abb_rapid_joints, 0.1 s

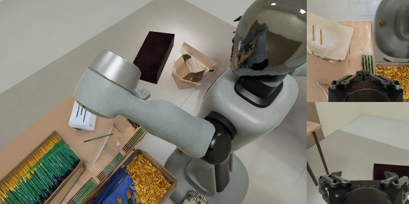R joints -124 38 108 93 43 -21 -73, 304 -559 412, 71 40 -57, 50 -87 1, 101. L joints 94 64 -38 -127 -74 21 20, 311 228 260, 0 -1 -100, -100 -2 0, 2. Camera -23 452 1163, 36 -37 -86, -72 -69 0
T_ROB_R: MoveAbsJ [-124.2,37.6,108.0,93.4,42.9,-20.5,-73.3], vmax, fine, tool0;
T_ROB_R: g_MoveTo 101.0;
T_ROB_L: MoveAbsJ [94.2,64.1,-37.9,-126.7,-74.2,21.3,20.5], vmax, fine, tool0;
T_ROB_L: g_MoveTo 2.1;

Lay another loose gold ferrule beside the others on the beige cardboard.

T_ROB_L: MoveAbsJ [98.3,67.2,-43.0,-121.6,-77.5,22.6,21.5], vmax, fine, tool0;
T_ROB_L: g_MoveTo 0.0;
